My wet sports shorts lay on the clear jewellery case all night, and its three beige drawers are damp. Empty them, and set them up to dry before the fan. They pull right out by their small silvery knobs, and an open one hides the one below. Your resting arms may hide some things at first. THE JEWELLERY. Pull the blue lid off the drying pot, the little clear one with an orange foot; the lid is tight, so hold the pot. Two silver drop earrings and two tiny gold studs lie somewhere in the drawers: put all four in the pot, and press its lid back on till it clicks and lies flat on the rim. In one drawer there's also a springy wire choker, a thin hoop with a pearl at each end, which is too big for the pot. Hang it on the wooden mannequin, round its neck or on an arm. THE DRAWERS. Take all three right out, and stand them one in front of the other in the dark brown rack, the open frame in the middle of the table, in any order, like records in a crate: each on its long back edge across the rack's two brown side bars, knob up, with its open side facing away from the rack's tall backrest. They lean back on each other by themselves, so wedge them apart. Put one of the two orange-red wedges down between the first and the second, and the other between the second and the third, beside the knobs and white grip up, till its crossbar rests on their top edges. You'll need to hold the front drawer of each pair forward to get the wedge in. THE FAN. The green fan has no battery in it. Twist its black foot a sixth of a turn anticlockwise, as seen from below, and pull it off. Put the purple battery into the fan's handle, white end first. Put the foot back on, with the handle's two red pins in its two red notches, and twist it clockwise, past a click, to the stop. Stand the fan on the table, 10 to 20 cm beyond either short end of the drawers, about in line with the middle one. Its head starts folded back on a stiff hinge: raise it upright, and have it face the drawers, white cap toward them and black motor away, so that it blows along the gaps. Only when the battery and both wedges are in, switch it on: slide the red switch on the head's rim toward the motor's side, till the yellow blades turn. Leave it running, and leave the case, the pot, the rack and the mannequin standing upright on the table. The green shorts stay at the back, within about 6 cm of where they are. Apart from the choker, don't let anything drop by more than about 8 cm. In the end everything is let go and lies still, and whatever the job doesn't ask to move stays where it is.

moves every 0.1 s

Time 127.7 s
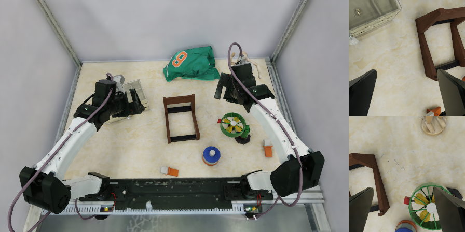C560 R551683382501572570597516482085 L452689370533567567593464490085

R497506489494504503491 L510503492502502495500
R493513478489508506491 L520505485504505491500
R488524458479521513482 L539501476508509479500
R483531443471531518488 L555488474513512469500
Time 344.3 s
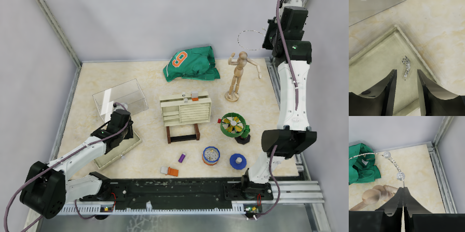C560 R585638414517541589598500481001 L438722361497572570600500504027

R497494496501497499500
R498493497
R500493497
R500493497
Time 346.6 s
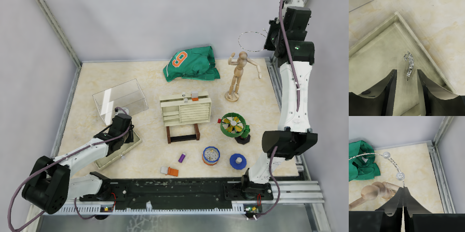C560 R585638413516543589598500483001 L437731359496574567600502504027

R500545506484499503500 L504515508504499499500
R499541506486499503500 L503508508504499499500
R499536505488499502500 L503502508504499499500
R499531504490499502500 L502502505
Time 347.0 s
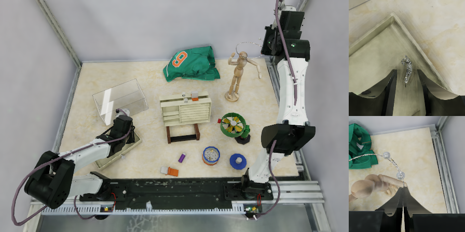C560 R586648414515554583599499483001 L438733360497572569600500504027

R499529503491500502500 L501502503
R499529503491500502500 L501502503
R500527503492500502500 L501502502
R500529503491500502500 L500502502
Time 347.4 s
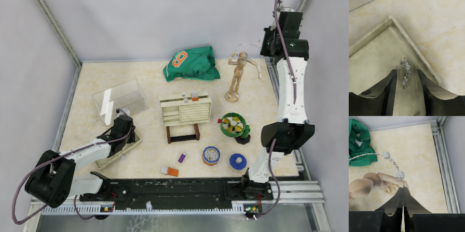C560 R586650414514556582599499483001 L439733361497571570600500504027

R500530503491500502500 L499502500
R499530503491500502500 L498502499
R499530503491500502500 L498502498
R499530502491500502500 L498502498
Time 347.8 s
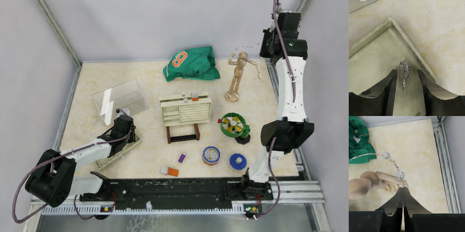C560 R586653414514559580599499483001 L439733361497571571600500505027

R499527502492500502500 L498502498
R499525502493500502500 L498502498
R499522502494500502500 L498502498
R499520502494500502500 L498502498
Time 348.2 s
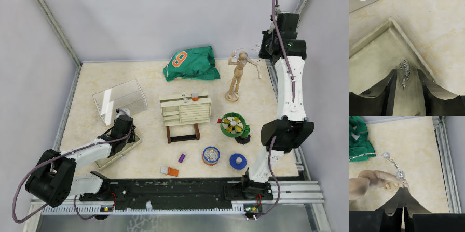C560 R586655414514560579599499483001 L439733361497571571600500505027

R499519502495500502500 L498502498
R499518502495500502500 L498502498
R499517502495500501500 L498502498
R500512502497500501500 L498502498
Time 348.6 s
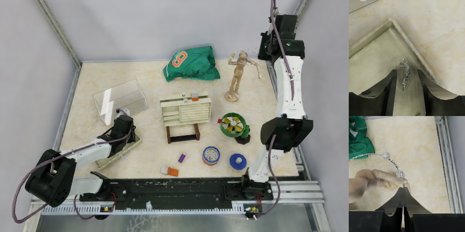C560 R586659415513563576599499483001 L439733361497571571600500505027

R500506500 L499502498
L499502498
R500497499 L499502498
R500496499 L499502498
R500496499 L499502498
R500496499 L499502498
R500496499 L499502498
R500496499 L499502498
R500496499 L499502499
R500496499 L499502498
R500497499 L499502498
R500497499 L499502498
R500497499 L499502498
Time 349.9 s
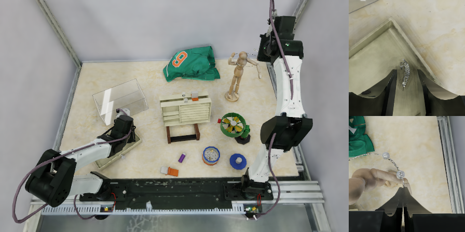C560 R585661415513565575599500483001 L439733361497571571600500505027

R500496500 L499502498
R500496500 L499502498
R500496500 L499502498
R500496500 L499502498
R500496500 L499502498
R500497500 L499502498
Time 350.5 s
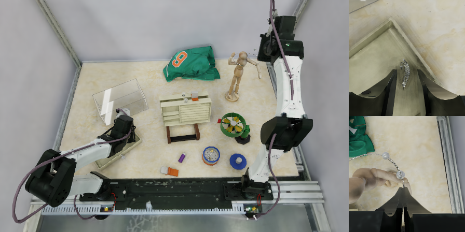C560 R585661414513564575599500483001 L439733361497571571600500505027

L499502498
L499502498
L499502498
R500499501500500500528 L499502498499500500472
R500499501500500500528 L499502498499500500472
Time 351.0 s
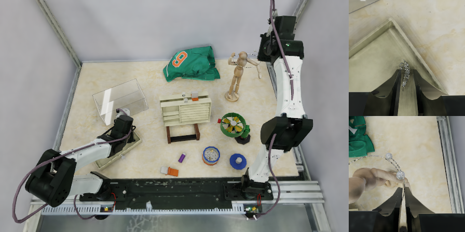C560 R585661414513564576599500483015 L439733361496571571600500505011

R500499501500500500523 L499502498498501500484
L499502498498501501494
L500502498498501500494
L500502498498501500494
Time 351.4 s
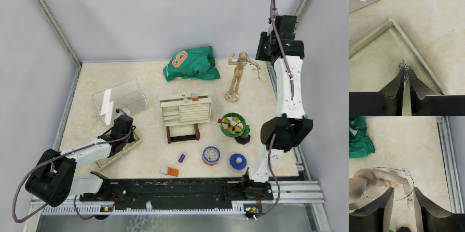C560 R585659414513563576599500483028 L439733361496571571600500505006

R500503500 L500502498
R500504500 L500502498
R500504500 L500501498
R500504500 L500502498
R500504500 L500502498
R500504500 L500501498
R500503500 L500502498
R500503500 L500502498
R500503500 L500501498
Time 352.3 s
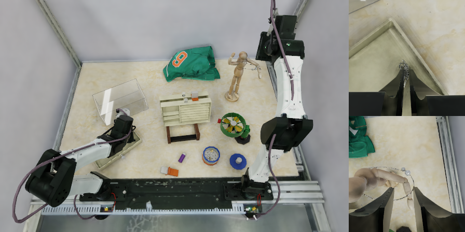C560 R585659414513564576599500483028 L439733361496571571600500505006

R500503501 L500502498
R500502501 L500502498
R500502501 L500501498
R500502501 L500502498
R500502501 L500502498
L500501498
L500501498
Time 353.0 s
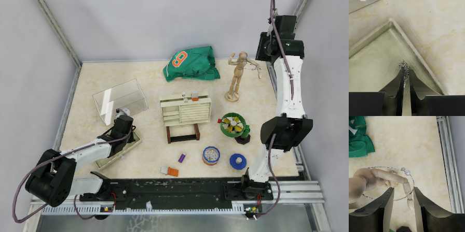C560 R585660414513564576599500483028 L439733361496571571600500505006

L500501498
L500501498
R498497490 L501490498
R497495480 L501479498
R495492468 L499470495497501501494
R493487458 L499462495497501501494
R492481453502499500500 L505452502501503500494
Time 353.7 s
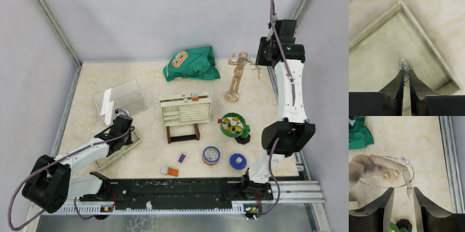C560 R585661407513566574599500483028 L436730356493577563600505505006

R491483451501497501500 L511446507504505499494
R495500441495494501506 L529445502504515502494
R499517431488490500506 L547446495502525505494
R506535424480489497509 L565448488503533503494
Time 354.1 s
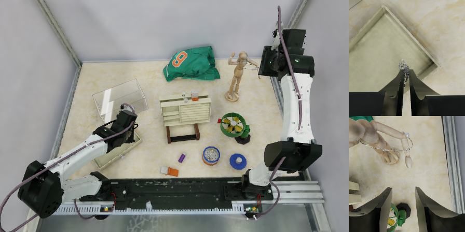C560 R584660391509569572599501486034 L444719353500579562599510488006

R508541423476487494505 L572451484503534500494
R508547427473486492508 L574460481501532498494
R509552429472486491505 L577466480500531497494
R510554430473486493507 L581471482499531498494
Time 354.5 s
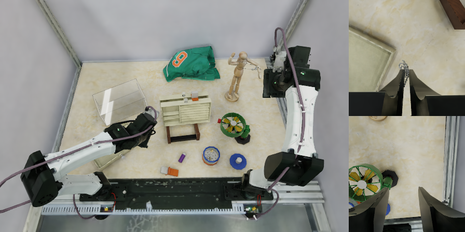C560 R588673371508584553600493496042 L464712345516581556588514455006

R510553429475487495500 L585473483499531499494
R509551429477489497500 L588477485498531501494
R507550431478491499500 L590479486497531502494
R506550433479494498500 L590485486495530501494
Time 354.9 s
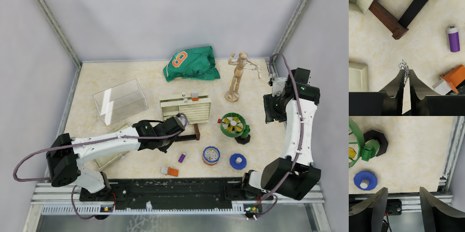C560 R592689351507594533600491504045 L488711339523587544568518429006

R506550434480496497500 L591488484493529500494
R503543443484497497500 L590492482490527497494
R502535453488498497500 L590494479487526496494
R502520471493498497500 L587496480486524494494
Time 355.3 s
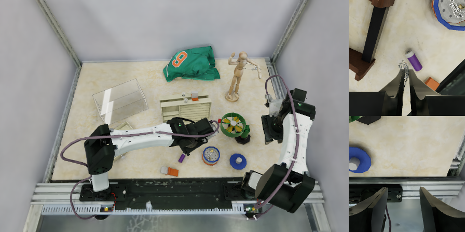C560 R592702335506598518600493505045 L513715334526592528548513413006

R502511484496498497500 L585498481486522494494
R502504493498498497500 L573496486489517492494
R502504494498498498500 L563493490492513491494
R501504493498498498500 L541486492495508491494
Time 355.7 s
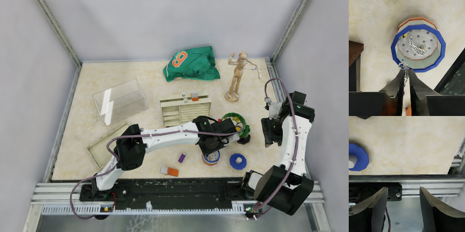C560 R592703333507598517600492505045 L531720332528595515535505407006

R501504493498498498500 L528480494497506491494
R500503494498498499500 L519477495499504491494
R500502496 L518477496499503491494
R500501498 L519478497500503490494
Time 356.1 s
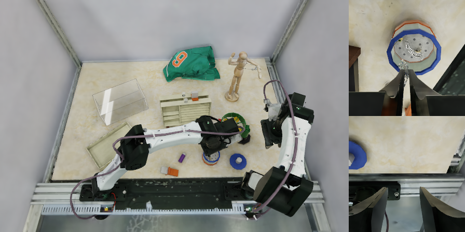C560 R592704332508598516599491507045 L532720331527595513534504406006

R500501498 L521478497500503489494
L519481498500503490494
L515484499500502492494
L512487501501501493494
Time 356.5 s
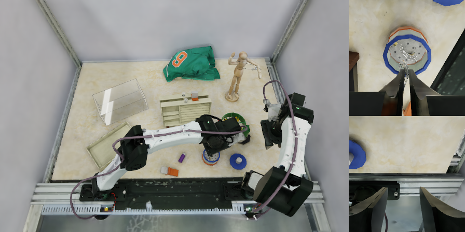C560 R593704332508598516599491508045 L536717330532594511531501405006

L507491502501500495494
L503494502501500497494
L500495501
L498496501
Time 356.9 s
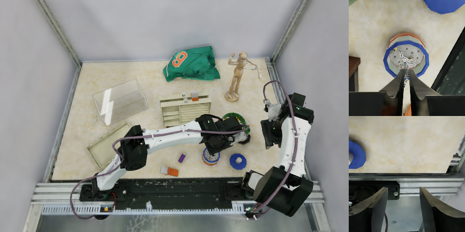C560 R593704332508598516599491507045 L538716331535593512531500405006

L497496500
L497497500
L497499500
L497502500
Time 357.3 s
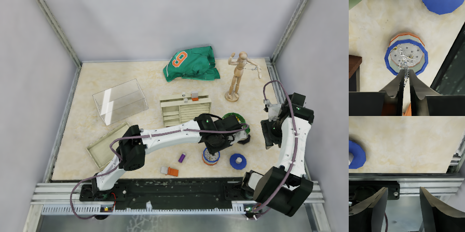C560 R593704332508598516599491507045 L538714331537592512531500405006

L497504500
L498504500
L499503500
hold
L499502501
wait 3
L501510500
L502517499
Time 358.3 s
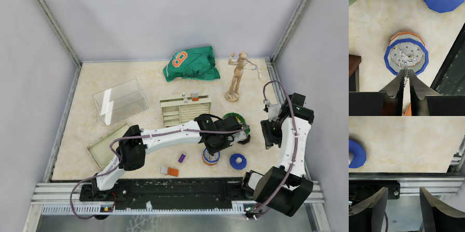C560 R593704332508598516599491507045 L537716331536593512531500405006

L502517499
L505518500
L509516501501499498494
L510518501
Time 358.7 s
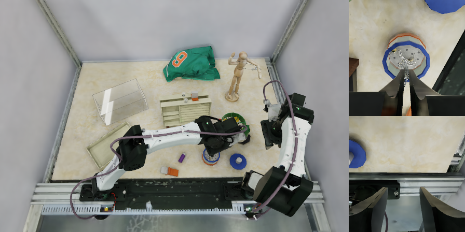C560 R593704332508598516599491507045 L537719331536592512531500405006

L506520500
L504519499
L503520498
L502520498499500501494
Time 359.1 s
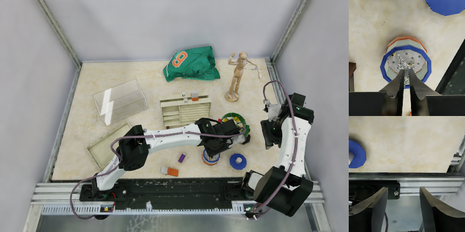C560 R593704332508598516599491507045 L537722331537592512531500405006

L502518498
L503514499
L502513499
L502510499
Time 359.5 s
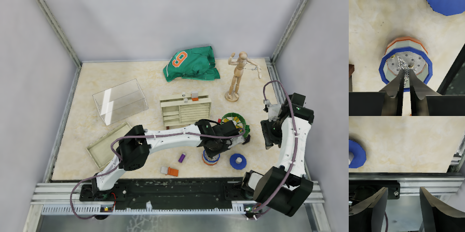C560 R593704332508598516599491507045 L538724331537592512531500405006

L502510499
L501510499500499502514
L501510499500499502511
L501510499500500502509
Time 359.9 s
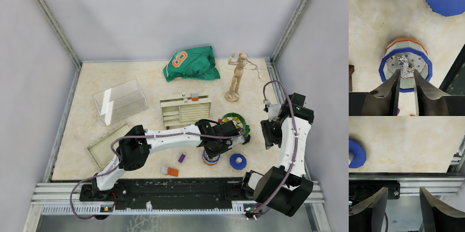C560 R593704332508598516599491507045 L538724330537592512531500405017

L501509499
L501508499
L501504500
hold
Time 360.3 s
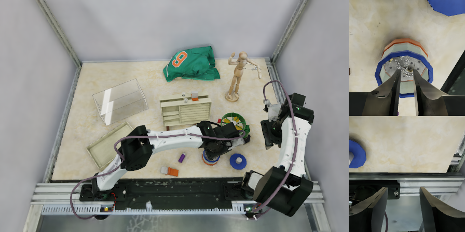C560 R593704332508598516599491507045 L537727330535593511530500405016

L502497501
L502497501
L502497501
L502497500
L502497501
L502497501
L501498501
hold
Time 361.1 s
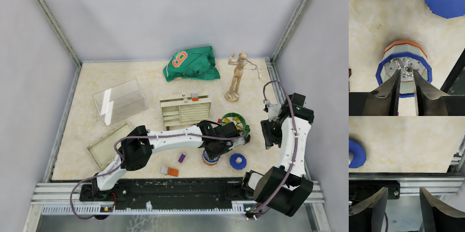C560 R593704332508598516599491507045 L538726330536593512530500405016

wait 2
L499495500
L499489500
L497484499
L493481498499499503500
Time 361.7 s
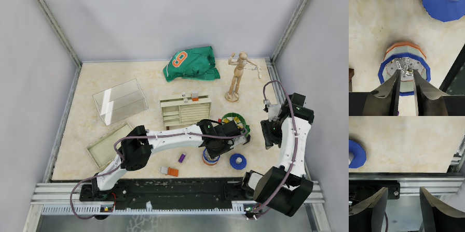C560 R593704332508598516599491507045 L539723331537592512531500405016

L492476498499499503500
L493469498
L487468500502500502500
L478471502504500503500
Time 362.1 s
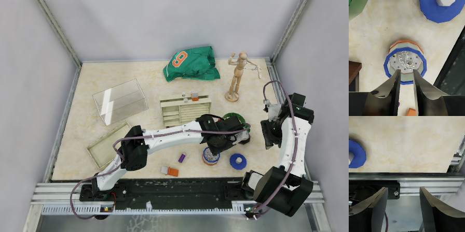C560 R593704332508598516599491507045 L540715331538591513531501405016

L454477503507500505500
L436472505510500505500
L422471505509498504500
L424471508508497501500
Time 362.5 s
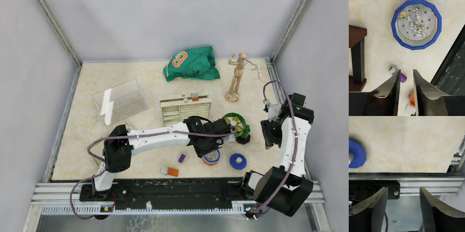C560 R593704332508598516599491507045 L522712329530594518532508406016

R495503497497488499500 L425483509503494502505
R489507494495475498500 L423496509498492505505
R482512491492463498500 L423505506494490505506
R475516487490455498500 L421509501491490504500
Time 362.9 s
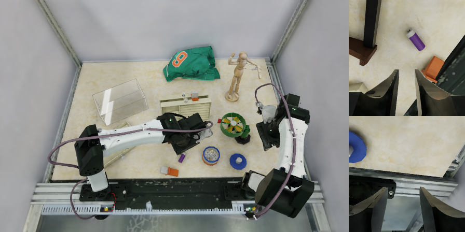C560 R589706331505599514596491528045 L499710333524595520541509409022

R473516486490453498500 L419509499492490502500
R474516487491452498500 L420507498494491500500
R474517488493453498500 L420507498495491501500
R475518489494453498500 L421509498496492503500
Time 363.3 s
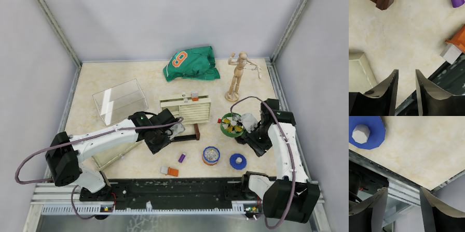C560 R581711327501600508573493568045 L473713334519596519554506416023

R474518491495453498500 L420513498492493510500
R475518493496454498500 L416517495487495517500
R475518495497454498500 L420522497480498524500
R475519497498454498500 L424525497475501528500
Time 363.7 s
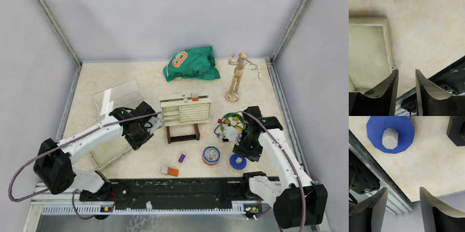C560 R573716324499600504534497594045 L451717338505599512563507422023

R474518498498454498500 L441527497472502526500
R473518499498455498500 L455523499473502522500
R476516498497462498500 L473509498482503513500
R480515496497469498500 L483500495489503507500
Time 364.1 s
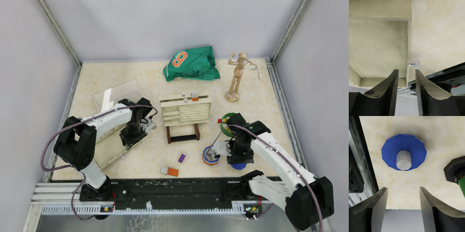C560 R565720323499600501492499600045 L440726341486599491563502423023

R489512497497481498500 L488494490494503504500
R495508498498489498500 L490493489495502503500
R499505499499495499500 L491493489495502503500
R500505499499496499500 L491493489495502503500
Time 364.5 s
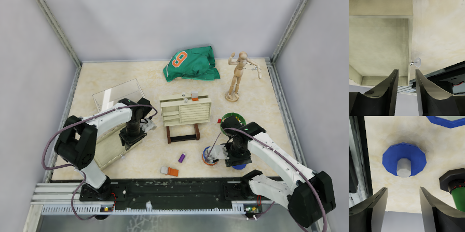C560 R563721323500600500482500598045 L439726341484598489562501422023

R500504498499496499500 L492494491496502503500
R500504498499497499500 L494495494497501502500
R500504497499497499500 L497497496
R500503498 L499498499
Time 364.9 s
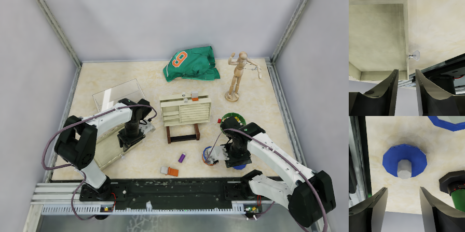C560 R563722322500600499480501598045 L438725338481597485561500421023

hold
hold
hold
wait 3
R500510500 L501507501
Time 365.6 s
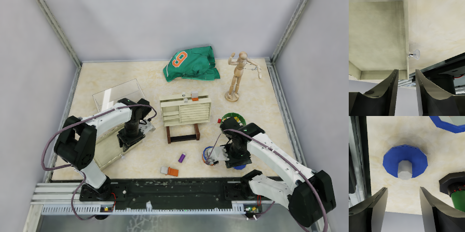C560 R563723322501600499479501598045 L437724338481597486561500421023

R500518501 L502512501
R500518501 L502513501
R498516504 L502518502
R497514507 L502521501500500500500
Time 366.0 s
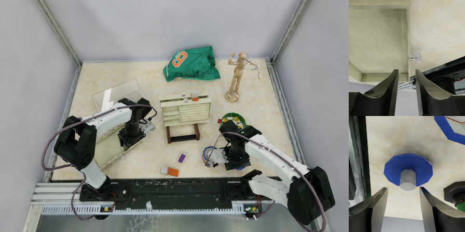C560 R564728321502600497479503598045 L438725340483598488561501421023

R498514506 L501523500
R498512505 L501523499499500500500
R498508506 L501520499
R498504505 L500520497
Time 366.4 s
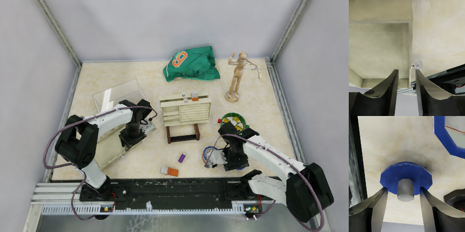C560 R564732322501600498478502598045 L439728341484598490561502421023

R499502504 L499520496497500501500
R500500503 L498522494496500502500
L498521493496500502500
L498518494496500502500
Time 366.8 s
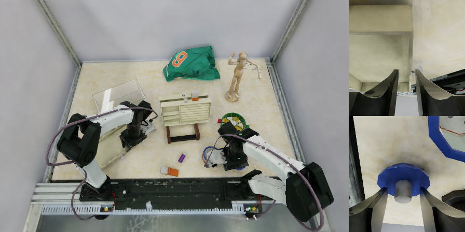C560 R563732323501600499478501598045 L439731341483598489561501421023

L499515494497500502500
L499513495497500501500
L499512495
L499512494497500501500
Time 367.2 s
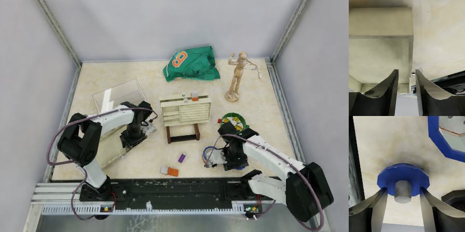C560 R563732323501600499478501598045 L439731341483598489561501421023

L498512494497500501500
L499510494497500501500
L500506497
L501502499
